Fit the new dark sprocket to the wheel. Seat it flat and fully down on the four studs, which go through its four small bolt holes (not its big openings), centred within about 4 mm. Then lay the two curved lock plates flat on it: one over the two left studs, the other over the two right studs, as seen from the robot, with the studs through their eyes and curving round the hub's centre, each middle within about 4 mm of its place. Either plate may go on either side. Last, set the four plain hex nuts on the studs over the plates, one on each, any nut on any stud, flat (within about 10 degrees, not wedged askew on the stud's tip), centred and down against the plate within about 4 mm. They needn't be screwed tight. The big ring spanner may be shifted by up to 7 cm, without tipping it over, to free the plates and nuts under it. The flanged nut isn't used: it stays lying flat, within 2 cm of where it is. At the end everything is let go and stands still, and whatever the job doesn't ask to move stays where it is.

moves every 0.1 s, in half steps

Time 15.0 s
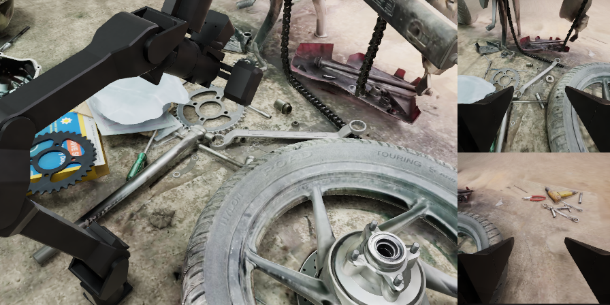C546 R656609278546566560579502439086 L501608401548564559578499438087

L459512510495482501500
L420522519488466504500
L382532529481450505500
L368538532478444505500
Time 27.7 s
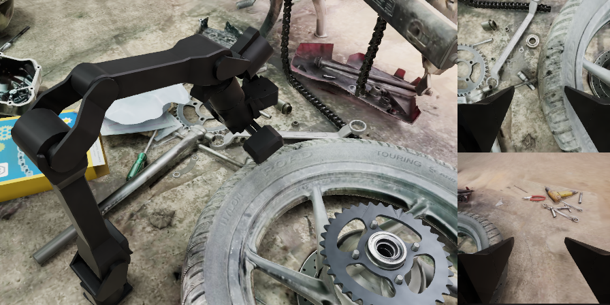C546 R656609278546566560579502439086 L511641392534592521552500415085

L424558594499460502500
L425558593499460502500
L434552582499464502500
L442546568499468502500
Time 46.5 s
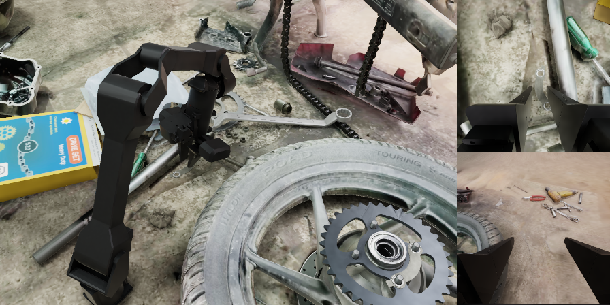C546 R656609278546566560579502438086 L474670406474593476433500574022

L497524493
L497524498
L498518499
L498512499
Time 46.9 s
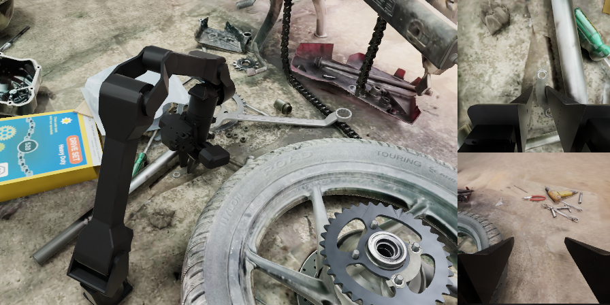C546 R656609278546566560579502438086 L473674406474593476433500574022

L498506499500500500495
L498504499500500500495
L499504497499500502492
L498504499499500502494
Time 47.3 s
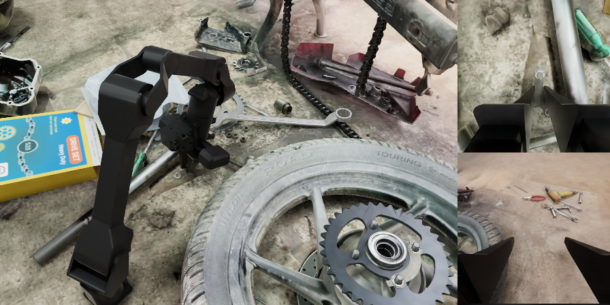C546 R656609278546566560579502438086 L473674405474593476433500575014

L501504498500500500495
L498504499500500500495
L497504501499500502495
L497504498497500501495
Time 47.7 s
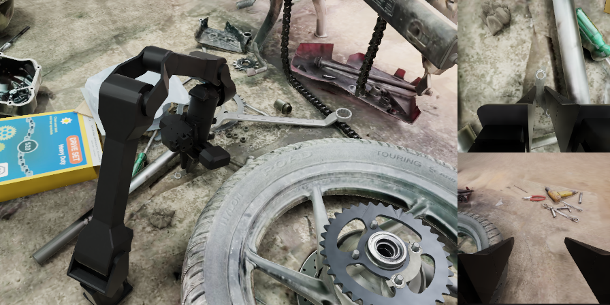C546 R656609278546566560579502438086 L474674405474593476434501575011

L497504501500500500506
L497504501
L498504499
L496504500
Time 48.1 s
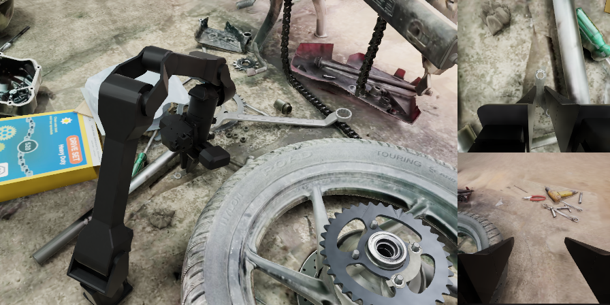C546 R656609278546566560579502438086 L474674405474594476434501575011

L496504500
L497504501
L498504499
L497504501
L497504501
L510468487501524498500
L525432475500548496500
L539408467501566494500
L543404463504570493500
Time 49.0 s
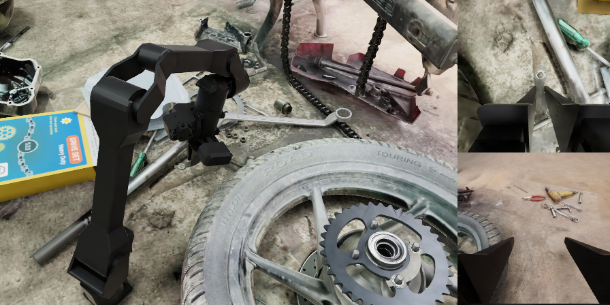C546 R656609278546566560579502438086 L479661401471595487461501592011

L546416460505574496500
L549428457504576498500
L550442456503574499500
L552450452503574502500
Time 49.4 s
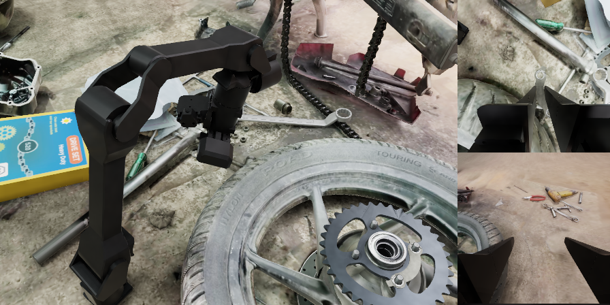C546 R656609278546566560579502438086 L488649394470595502506500600011

L553458451502574504500
L556460450505574503500
L557462453505572503500
L557464453505574503500
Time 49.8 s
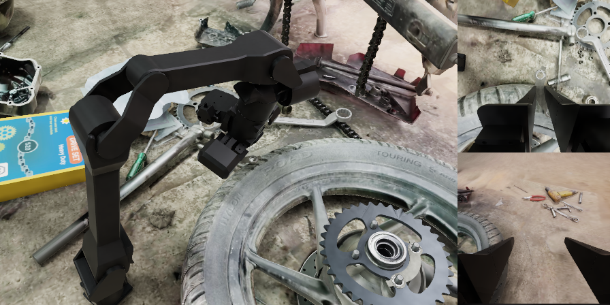C546 R656609278546566560579502438086 L501640382474594521560498580011

L558462451503574502500
L556462450502574504500
L557462448504574505500
L557462448505574503500
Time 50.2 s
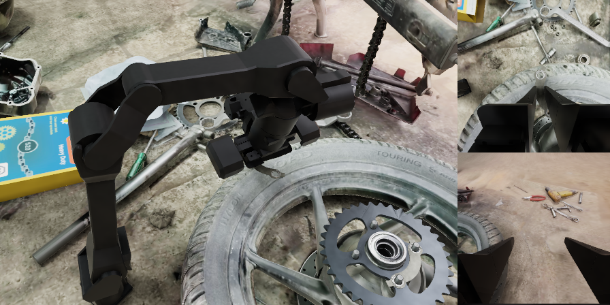C546 R656609278546566560579502438086 L512632372486593533592499540011

L558462451505574503500
L558462451503574502500
L560466448503574502500
L563470442503574502500
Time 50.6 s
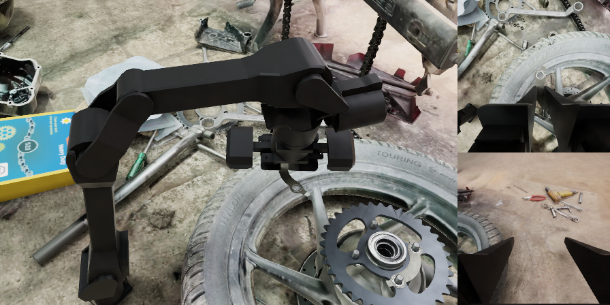C546 R656609278546566560579502438086 L524625361503592538599501490011

L572478436503574502500
L577486432501574503500
L586498424497574501500
L593508416496574500500
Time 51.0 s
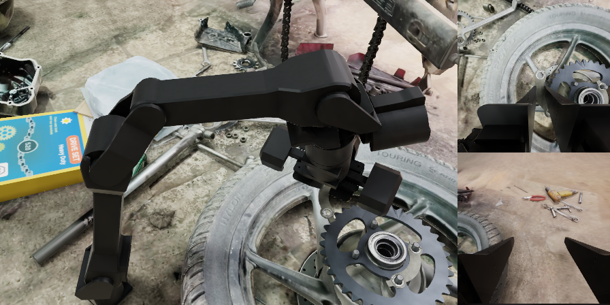C546 R656609278546566560579502438086 L540624347520593531581501442011

L584522423496564500500
L571532433496552500500
L538522465498528499500
L513506487500510500500
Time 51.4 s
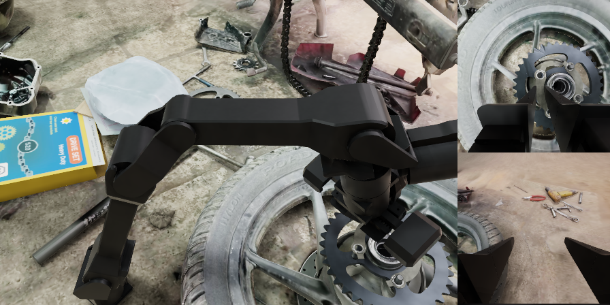C546 R656609278546566560579502438086 L551629336528594521560500420011

hold
hold
hold
hold
L502508501
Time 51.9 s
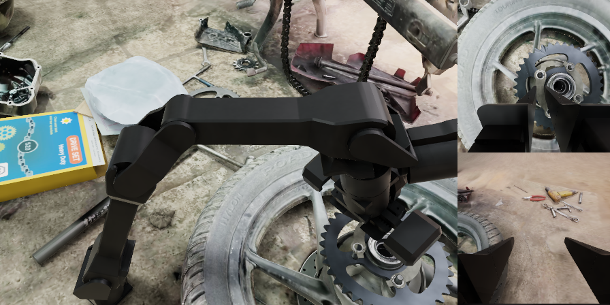C546 R656609278546566560579502438086 L551629336528594521561500421011

L502514501503502499500
L502514501
L500510500
L500508500
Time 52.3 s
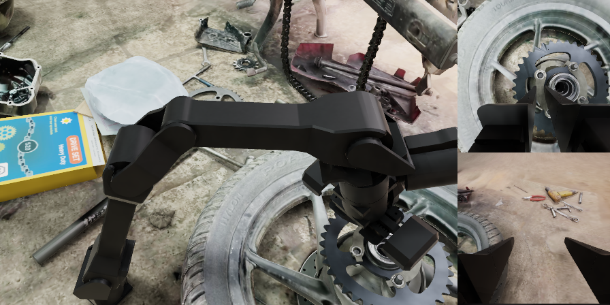C546 R656609278546566560579502438086 L551631336528593522560501420011

L500510500
L500510500
L500510500
L500506500
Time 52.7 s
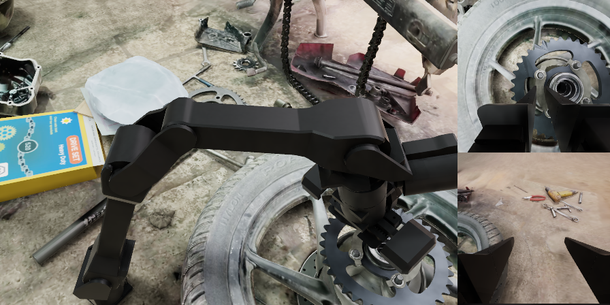C546 R656609278546566560579502438086 L551633336528593522560501420011

hold
hold
hold
L499498502500500500514
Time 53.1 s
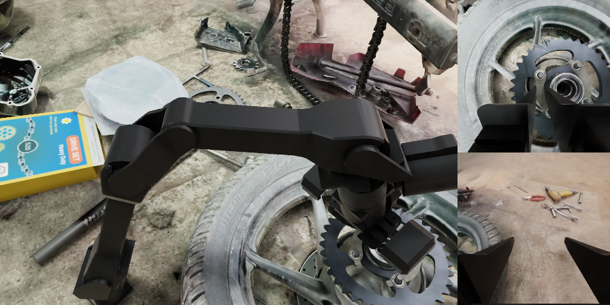C546 R656609278546566560579502438086 L551633336528593522560501420013

L499498502500500500508
hold
L502498501
L493466515500494500506
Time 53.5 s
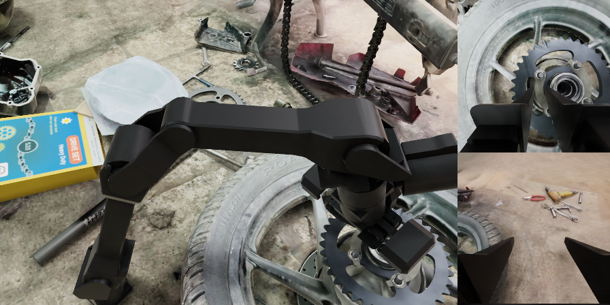C546 R656609278546566560579502438086 L551632337528593522561501420019

L488438528500488500500
L468446567500472500508
L451478604500456500508
L442502622500448500508
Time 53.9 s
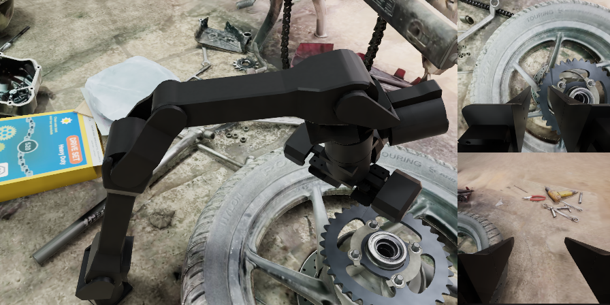C546 R656609278546566560579502438086 L544624352523593528576501436028

L443504620500446500500
L443518617502444501505
L443528617502442501500
L444540616499442502500
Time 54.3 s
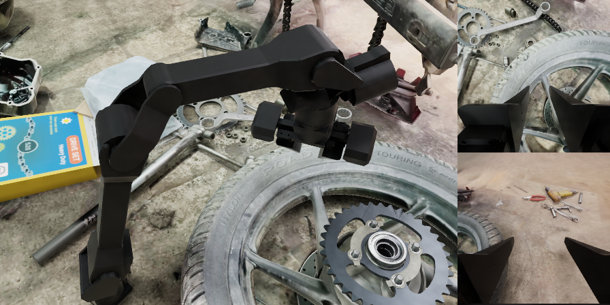C546 R656609278546566560579502438086 L533628375510593536595501470032

L446546612500442500500
L447550610500440500500
L447550610500440500500
L447552610500442500500
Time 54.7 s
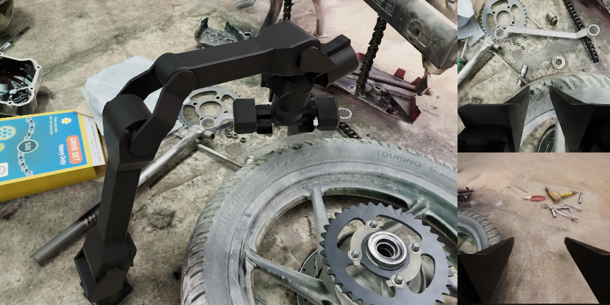C546 R656609278546566560579502438086 L523638398495593537599501511032

L446552608502442501500
L448560604502450501500
L451570599500458500500
L458588589499472502495
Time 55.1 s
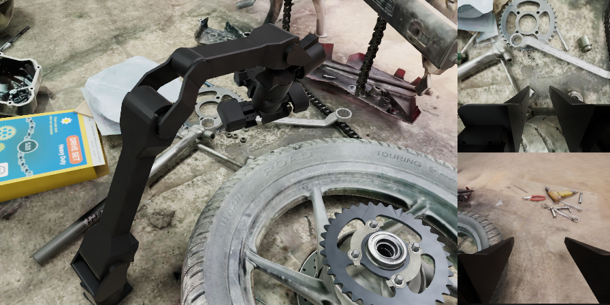C546 R656609278546566560579502438086 L514649416484592534592502539032

L461596579499482502495
L472592562500492500495
L476582551
L486546527
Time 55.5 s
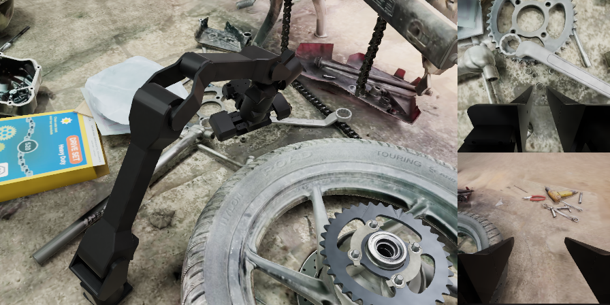C546 R656609278546566560579502438086 L507668430481592533588502547023

L493514508
L500498500
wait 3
L502506501
L503510502500502496500
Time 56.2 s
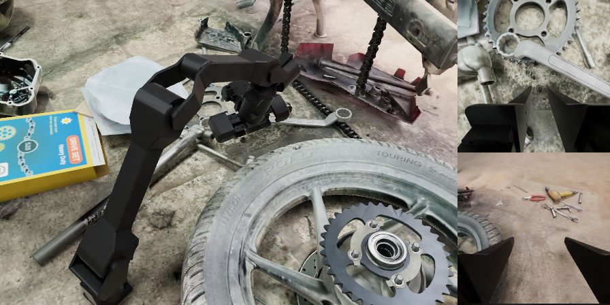C546 R656609278546566560579502438086 L507670430481593533588501547025

L501518503
L498522503
L497516505
L499514502
